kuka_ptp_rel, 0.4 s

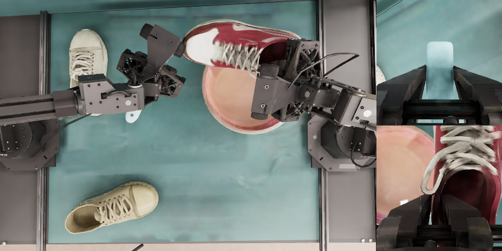R joints -11 -26 27 -25 65 -7, 142 -185 270, 47 32 -82, 88 -6 48, 11. L joints 11 9 11 34 61 -66, 182 66 149, 51 -11 -85, -43 -89 -14, 31. Camera 4 -9 854, 3 0 -100, 0 -100 0

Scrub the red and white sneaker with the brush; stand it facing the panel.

R: PTP_REL {A1 14.72, A2 -8.83, A3 5.55, A4 -10.50, A5 8.09, A6 9.50}
R: GRIP(0.0)
L: PTP_REL {A1 2.49, A2 3.55, A3 -7.16, A4 -7.96, A5 0.30, A6 15.53}
L: GRIP(0.0)
